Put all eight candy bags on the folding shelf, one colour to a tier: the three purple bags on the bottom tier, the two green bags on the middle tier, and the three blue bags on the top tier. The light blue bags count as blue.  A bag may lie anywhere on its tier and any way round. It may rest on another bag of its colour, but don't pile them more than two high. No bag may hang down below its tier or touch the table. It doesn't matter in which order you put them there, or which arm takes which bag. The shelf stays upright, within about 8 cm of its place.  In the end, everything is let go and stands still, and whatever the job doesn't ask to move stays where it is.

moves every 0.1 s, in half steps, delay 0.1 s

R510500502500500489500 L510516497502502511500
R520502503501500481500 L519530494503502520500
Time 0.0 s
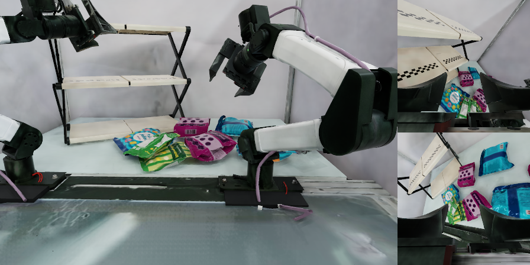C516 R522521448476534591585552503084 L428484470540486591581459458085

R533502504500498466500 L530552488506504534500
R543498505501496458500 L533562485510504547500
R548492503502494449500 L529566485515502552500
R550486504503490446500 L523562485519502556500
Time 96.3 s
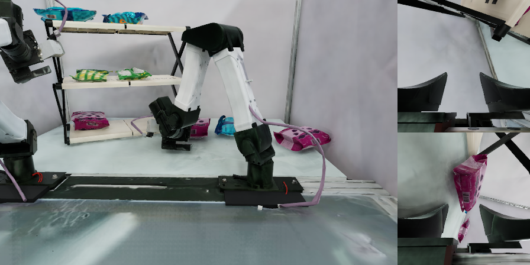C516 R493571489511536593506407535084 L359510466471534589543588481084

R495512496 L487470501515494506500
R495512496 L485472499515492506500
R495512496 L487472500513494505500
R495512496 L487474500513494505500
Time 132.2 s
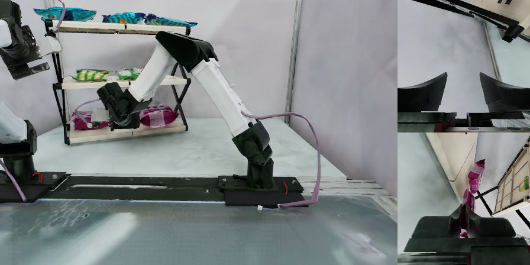C516 R438561494481538591495407538008 L358507466467527591541590488084

R337398548523454530493
R347396560521454536493
R384416565519462535494
R413432568517468534493
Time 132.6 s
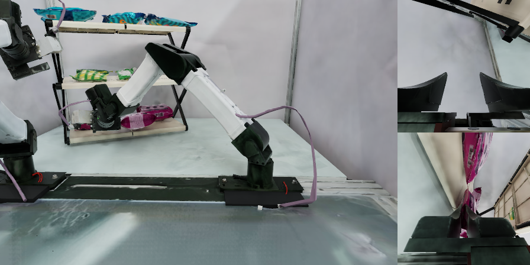C516 R417564497459539583491408539008 L358507466467527591541590488084

R447446561514478531493
R463466548510484525493
R467476530508486520493
R469484520506488517493
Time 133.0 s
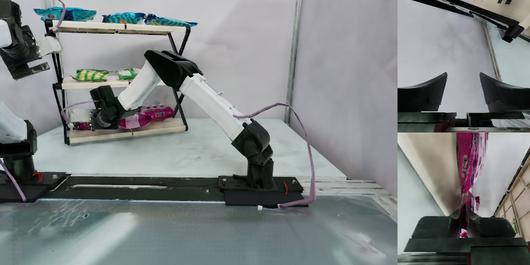C516 R412565504450534580494407536008 L358507466467527591541590488084

R470484517504490517494
R472482513503490514494
R475488510500490513493
R476494508498490510494
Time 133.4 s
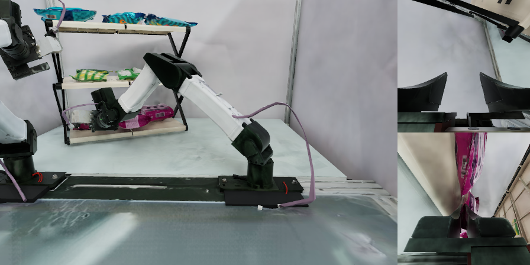C516 R411565505449532580496406534008 L358507466467527591541590488084

R478498507496490509514
R478502507495490509500
R479504505495490509513
R484488509498494510500
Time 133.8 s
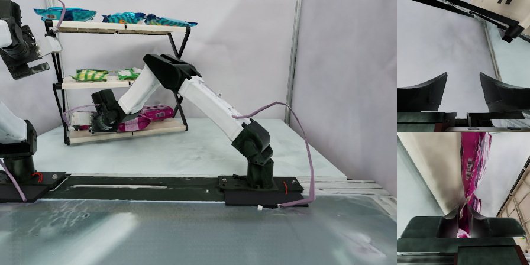C516 R410569504446535577493408537020 L358507466467527591541590488084

R488468515504498512512
R490468515504500512512
R490468515504500512509
R491476512502500507500
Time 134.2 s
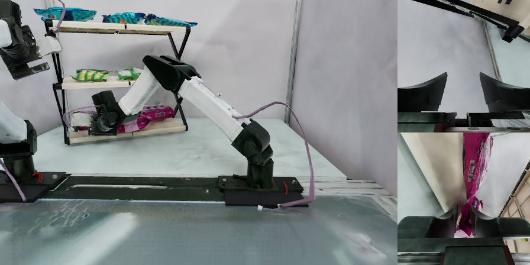C516 R409569504445534576494407537031 L358507466467527591541590488084

R491478512502500507500
R491476512502500507500
R491478512502500507500
R491476512502500507500
R491478512502500507500
R491478512502500507500
R491476512502500507500
R491476512502500507500
R491476512502500507500
R491478512502500507500
R491476512502500507500
R492478510502500507500
R494478511504500508500
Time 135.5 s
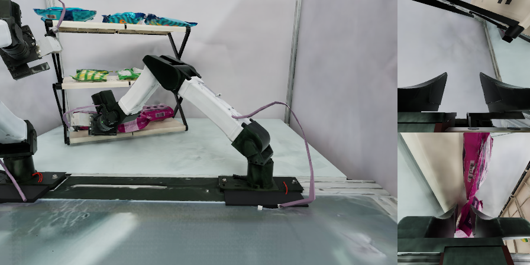C516 R409569504445535576494408538031 L358507466467527591541590488084

R494478511504500508500
R494476511504500508500
R494478511504500508500
R494478511504500508500
R494478511504500508500
R494478511504500508500
R494478511504500508500
R492478510504500508500
R494478511504500508500
R495478509504502508500
